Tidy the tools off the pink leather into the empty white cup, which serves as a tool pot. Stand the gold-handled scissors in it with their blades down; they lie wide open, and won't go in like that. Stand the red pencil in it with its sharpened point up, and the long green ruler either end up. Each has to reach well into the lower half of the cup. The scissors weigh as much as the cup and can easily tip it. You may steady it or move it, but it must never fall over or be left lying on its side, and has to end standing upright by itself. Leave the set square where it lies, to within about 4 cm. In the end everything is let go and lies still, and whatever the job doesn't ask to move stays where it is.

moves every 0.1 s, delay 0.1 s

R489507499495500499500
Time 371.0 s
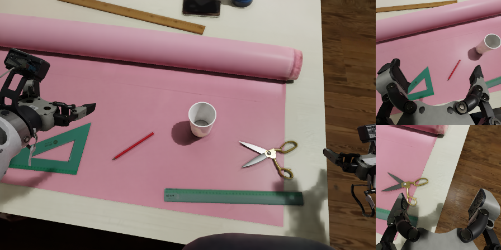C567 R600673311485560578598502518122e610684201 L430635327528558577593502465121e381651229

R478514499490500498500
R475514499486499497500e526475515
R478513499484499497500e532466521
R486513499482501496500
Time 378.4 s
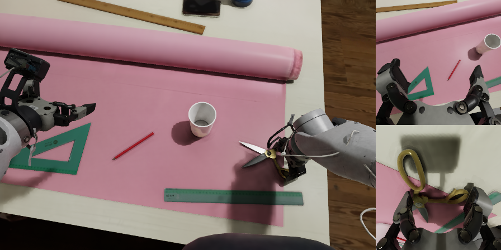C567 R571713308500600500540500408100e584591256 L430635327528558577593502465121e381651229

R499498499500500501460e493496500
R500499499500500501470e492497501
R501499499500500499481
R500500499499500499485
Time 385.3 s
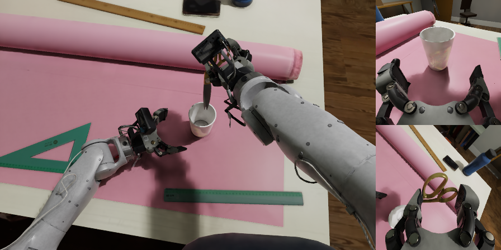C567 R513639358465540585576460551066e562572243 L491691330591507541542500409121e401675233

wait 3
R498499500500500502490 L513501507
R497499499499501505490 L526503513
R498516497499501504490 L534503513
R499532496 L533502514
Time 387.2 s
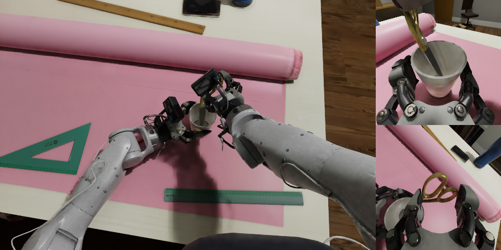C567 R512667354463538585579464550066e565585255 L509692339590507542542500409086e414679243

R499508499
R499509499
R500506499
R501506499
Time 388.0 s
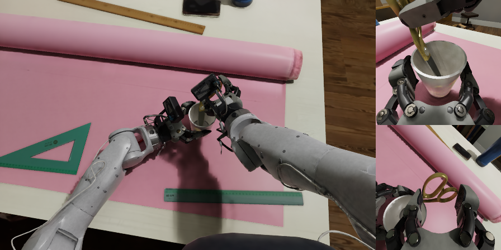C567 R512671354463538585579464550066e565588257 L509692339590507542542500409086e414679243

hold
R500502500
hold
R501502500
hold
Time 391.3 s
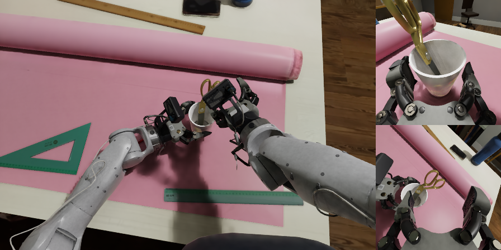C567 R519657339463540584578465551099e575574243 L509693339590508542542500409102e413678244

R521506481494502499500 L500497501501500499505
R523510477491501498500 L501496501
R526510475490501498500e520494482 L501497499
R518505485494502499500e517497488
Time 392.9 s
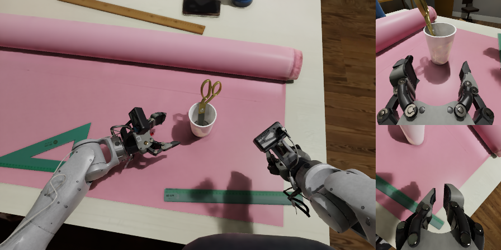C567 R551675306472574561579481558012e593567223 L484690328590513542543499410079e394670231

R515509486495501499500e511503493 L479500492497499506500e480479493
R518513481493501500500 L471500489495499509500e475470491
R520514480493502499500 L468501490495498511500
R519515481493502499500 L469502489495498511500
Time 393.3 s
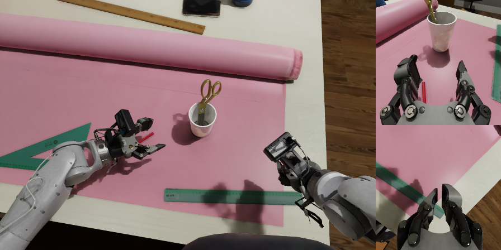C567 R558680299474580554579485559007e597568220 L473690324587524543544498410070e385660227

R520516479492501499500 L467502487494498512500
R515512485494501499500 L476502492496499509500
R514512487494502499500 L478502492495499510500
R516515483492501499500 L472504489493498513500
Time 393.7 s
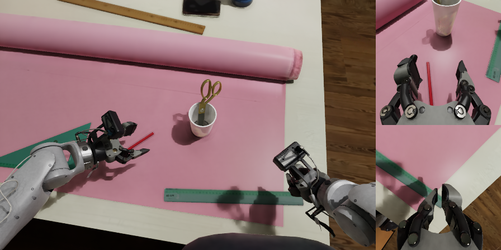C567 R564685292476585547580490559007e598568219 L462691320582540542547497412070e378648223

R518517482491502498500 L469504491493498515500
R517517485492502498500e507505503 L472505491493498515500
R513516487493501499500e508506505 L477505492493498514500
R511515488493502499500 L479505493493498514500
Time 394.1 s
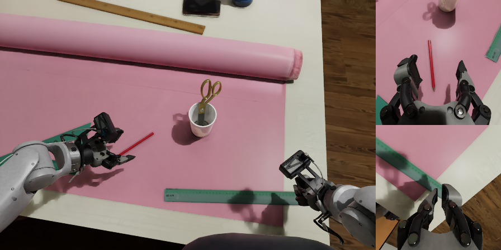C567 R571692285479591537581494559007e599569220 L451694315570560539550497414070e375636222

R510514489493501499500 L481505495493498514500
R509514491493501499500 L483506495493498514500
R509514493495501499500 L487506496493497514500
R507513494496501499500 L489507497493498513500
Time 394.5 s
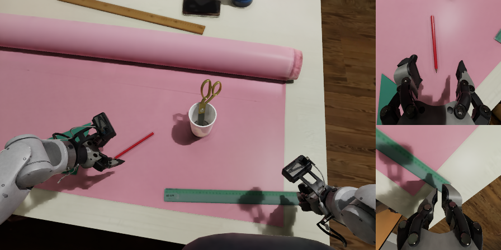C567 R574697281481594529581499558007e600571223 L442697313554578533554498416070e374634223

R505512495497501499500 L493507498493499513500
R504511497 L495507499494498512500
R503507498 L500503500497499507500
R502506498 L499503500497499506500
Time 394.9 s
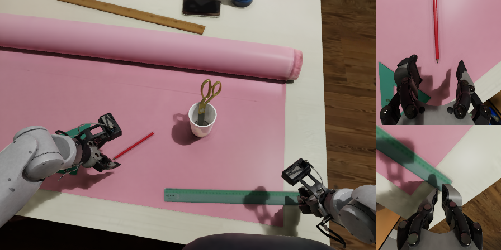C567 R576702280482595526582500558007e600573227 L439700311538589525557499418070e376640227

R502506500 L498505500497499506500
R501506499 L499505501497499506500
R501504500 L499503501498499504500
R501502500 L501503501
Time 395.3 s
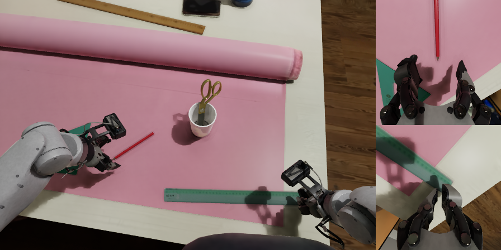C567 R576704279482595526582500557007e601574228 L438702311530593521558500419070e378643230

L499505501499500502500
L500506500
L501503500e500496502
Le499495501
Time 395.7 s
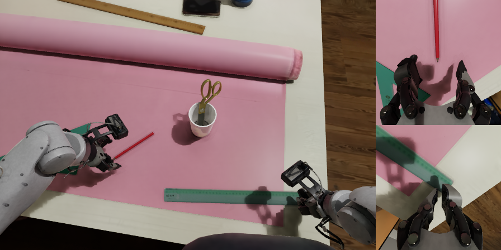C567 R576704279482595525582500557007e601574228 L438704311529594520558500419070e379645231

L498499501
hold
hold
L500503502500499501462
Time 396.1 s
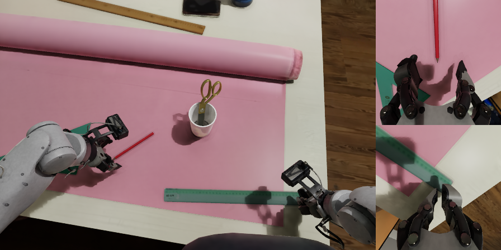C567 R576704279482595526582500557007e601574228 L438704311528594520558500419070e379644231

L501507503500499501462
L502510503500499500474
L501507502500499500493
L501506501
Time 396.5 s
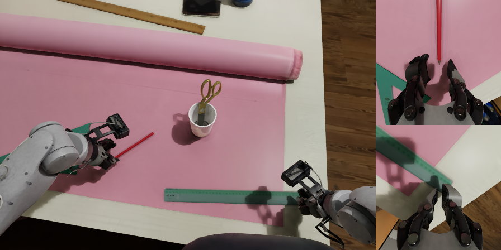C567 R576704279482595526582500557007e601574228 L438706312527594521559501419033e380645232

L502507501
L502508501e501498503
L502507501e500498502
L500504501
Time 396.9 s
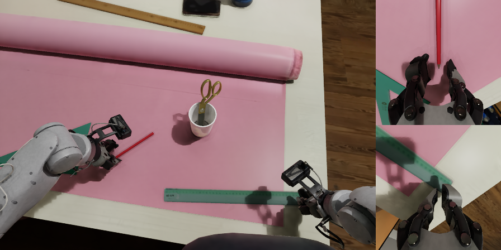C567 R576704279482595526582500557007e601574228 L439709312527594520559500420033e380646233

L501503501
L502504501
L502504501
L502504501
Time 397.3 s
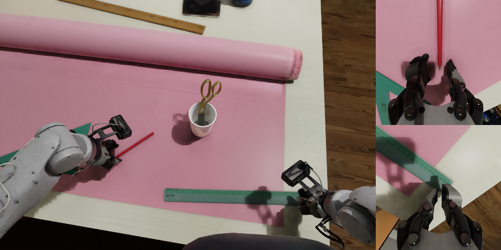C567 R576704279483595526582500557007e601574228 L439710313527594521559501420033e380646233

L501503500
L501503500
L501504500500500500467
L502505500500500500467
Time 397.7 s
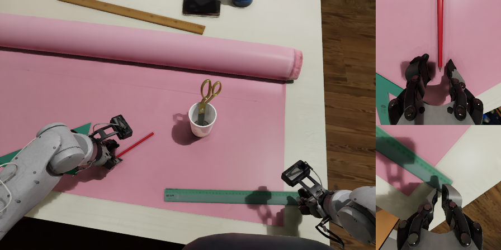C567 R576704279483595526582500557007e601574228 L439711313527594521559501420026e381646234

L502504500500500500481
L501503499499500500494
L500503498499500500494
L500503498499500500494
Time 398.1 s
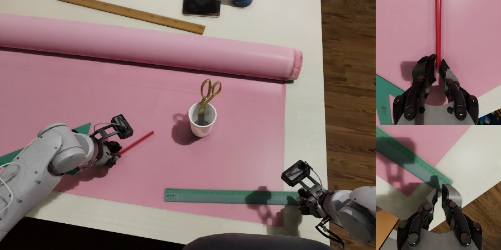C567 R576704279483595526582500557007e601574228 L439711314527594521560501420007e381647234

L500503498
L500503498
L500503498
L500503498
L500502498
L500502498
L500500500
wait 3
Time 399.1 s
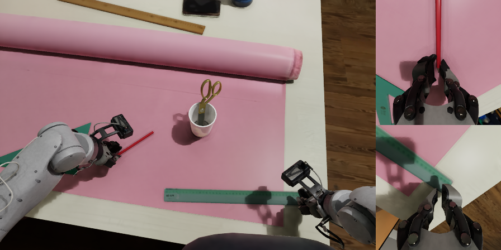C567 R576704279483595526582500557007e601574228 L439711314527594521560500420007e381647234

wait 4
L500490500
L501480500
L504462503503501500494
L507449506504502501494
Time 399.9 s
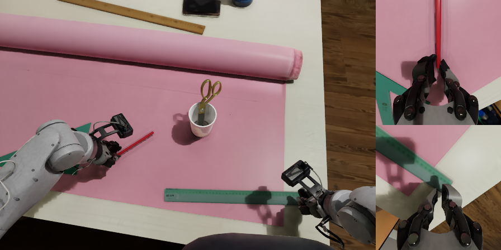C567 R576704279483595526582500557007e601574228 L440707313527594519559499419007e381646235

L511445509508507503494
L515445512512512504494e501484512
L518451511513514505494e502484513
L516457511513514507494
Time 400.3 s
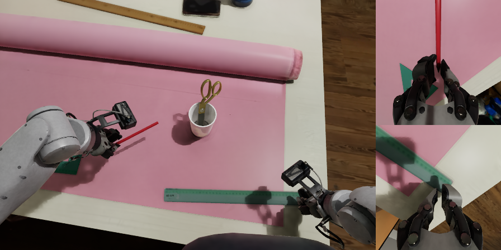C567 R576704279483595526582500557007e601574228 L444686316525593526549511413007e381641239

L519462511513514508494
L523463512512514507494
L526463512512514507494e511486522
L526463512512514508494e511480523
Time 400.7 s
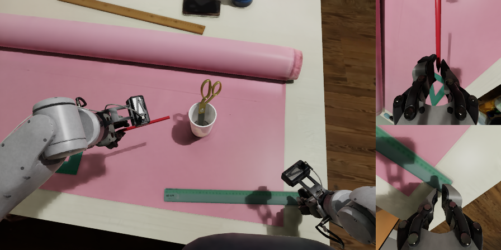C567 R576704279483595526582500557007e601574228 L452672321520591537528531409007e385639247

L526465512512514510494
L527468512512513510494
L527471512511513510494
L526472511511513510494
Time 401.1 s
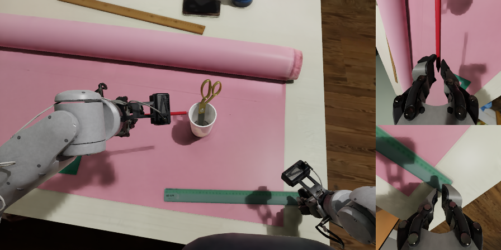C567 R576704279483595526582500557007e601574228 L462659326516587547504547412007e390631256

L526474511511513511494
L525475510510512512494e518473516
L525477509510512512494e518472514
L525477509510512512494
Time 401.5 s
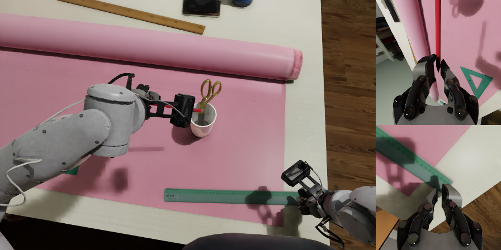C567 R576704279483595526582500557007e601574228 L472649330511582557479558421007e398621263

L524480508509512512494
L524481508509511513494
L523483507509511513494e521475508
L523483506509511514494
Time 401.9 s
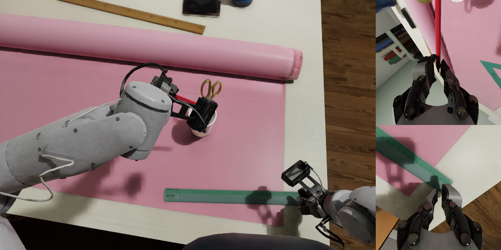C567 R576704279483595526582500557007e601574228 L482642334506575565455560434007e406613269

L522485506509510514494
L522486505509510514494
L521487504508510515494e521474502
L521487504507509515494e522454493
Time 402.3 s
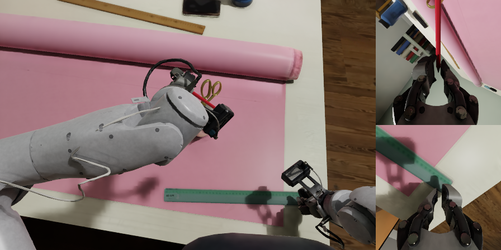C567 R576704279483595526582500557007e601574228 L490637337501568573433555450007e415605271

L520487504508509516494
L517486505509509517494
L516489503508508517494e533449478
L516489503508507517494
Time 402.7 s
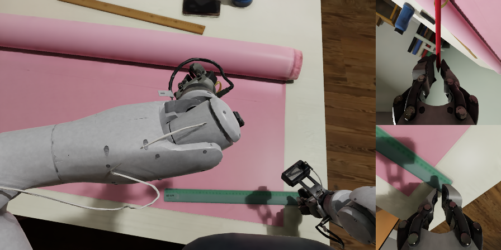C567 R576704279483595526582500557007e601574228 L499633338497560580416541465007e426586267

L516490503507507518494
L516493502506507518494e542466474
L515491502507506518494
L515492502507506518494
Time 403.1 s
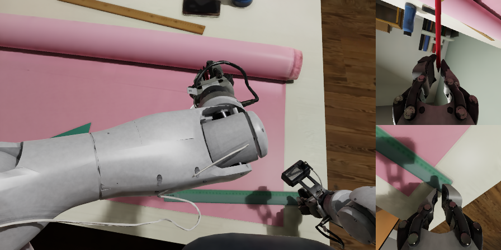C567 R576704279483595526582500557007e601574228 L506630339491552585405520478007e442572258

L515495501506506517494
L512497500505505515494
L508498500504503510494e527492481
L506499500503502507494e523495484
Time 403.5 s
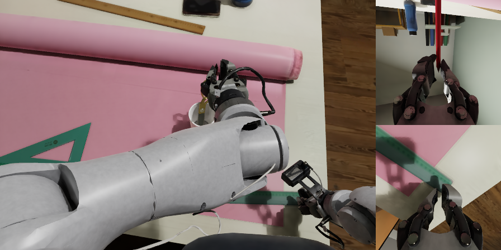C567 R576704279483595526582500557007e601574228 L511629340487543589401500486007e457567251

L506498500502501506494
L508499500502502506494
L506501500501501504494e518498486
L504504499500501503494e521497482
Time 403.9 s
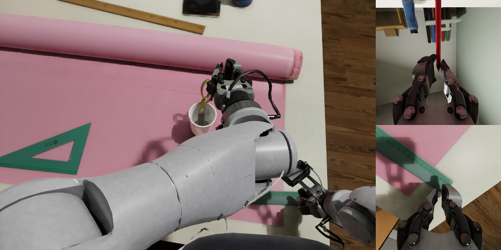C567 R576704279483595526582500557007e601574228 L513629340485539591401491488007e464566246

L504501500501501503494
L504502501
L503503500
L501503499
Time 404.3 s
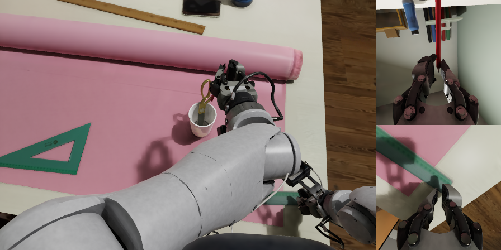C567 R576704279483595526582500557007e601574228 L515629341485537591401489488007e470566243

L501502499
L501502499
L501502499
L501502499
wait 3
L500509500
L501518500
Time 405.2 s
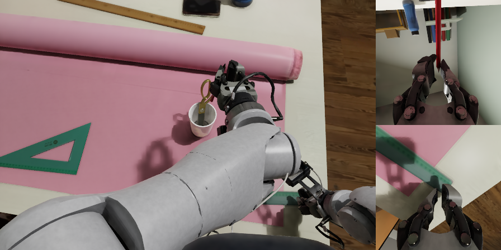C567 R576704279483595526582500557007e601574228 L515630341485538591401489489007e470566243

L500522500
L499520501
L499517501
L499516501
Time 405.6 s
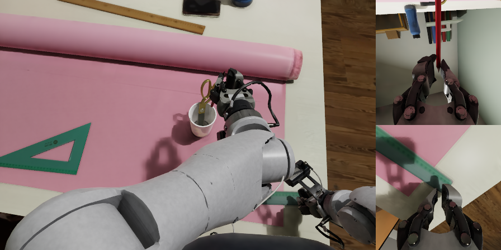C567 R576704279483595526582500557007e601574228 L515638341485538591401489489007e472569245

L499514501
L499512501500500501494
L499508501
L499506500
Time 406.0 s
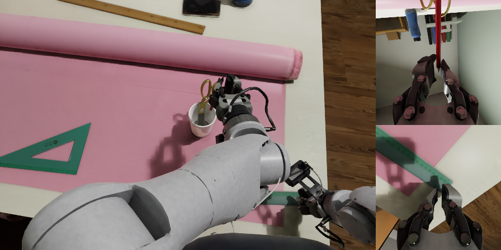C567 R576704279483595526582500557007e601574228 L515643341485538591401488489007e474571247

L499506501
L500507501
L499506501
L500506501
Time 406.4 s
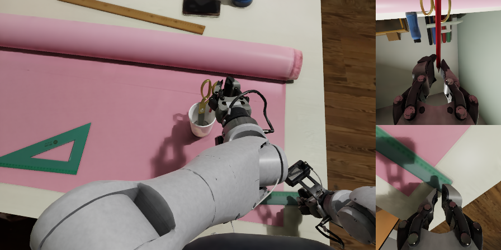C567 R576704279483595526582500557007e601574228 L515646341485538591401488489007e475572248

L499505501
L500502500
hold
hold
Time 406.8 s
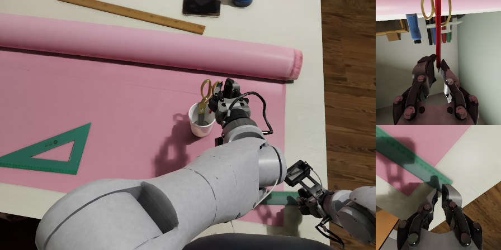C567 R576704279483595526582500557007e601574228 L515647341485538591401488489007e476573249

hold
L499512501
L499524501
L498530500
L499527500e500517519
L499523501e496517521
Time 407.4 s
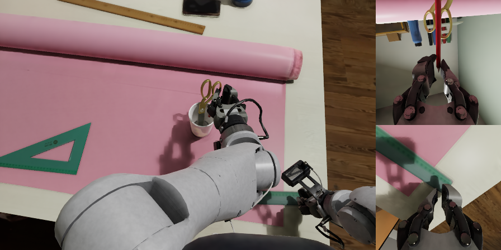C567 R576704279483595526582500557007e601574228 L515656341485538591401488489007e478577251

L500524500
L500520500
L500518500
L499516500e496514514
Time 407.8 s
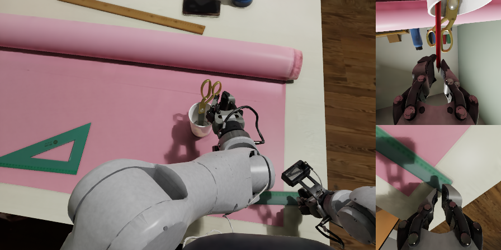C567 R576704279483595526582500557007e601574228 L515664341485538591401488489007e478583257

L499514500e493514516
L500510500
L501507500
L501505501
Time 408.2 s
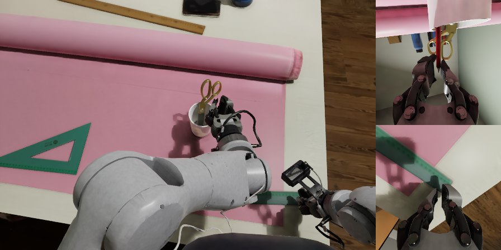C567 R576704279483595526582500557007e601574228 L515669341485538591401488489007e477587261

L500507500
L499504501e495507508
L499505501e494507509
L500506500
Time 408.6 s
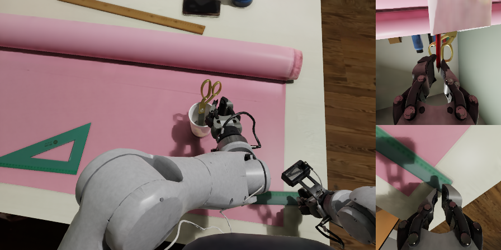C567 R576704279483595526582500557007e601574228 L515671341485538591401487489007e477589263

L501506500
L501503500
hold
hold
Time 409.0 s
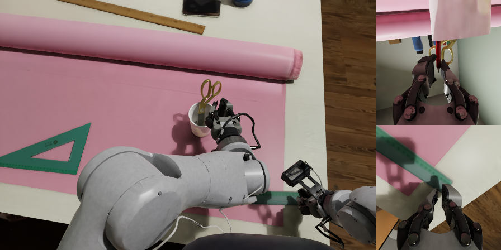C567 R576704279483595526582500557007e601574228 L515673341485538591401488489007e476590264

hold
L500500501500499500516
L499500500500499500516
L499500500500500500512
hold
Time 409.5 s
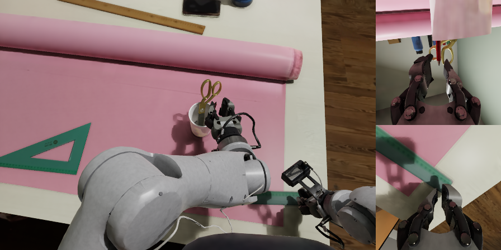C567 R576704279483595526582500557007e601574228 L515673341485538591401488488020e476591264

hold
hold
hold
hold
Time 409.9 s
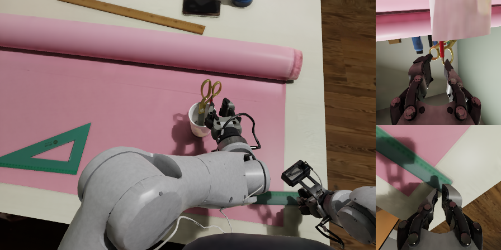C567 R576704279483595526582500557007e601574228 L515673341485538591401488489021e476590264

hold
L503489485
L505479469
L508483463497505503500
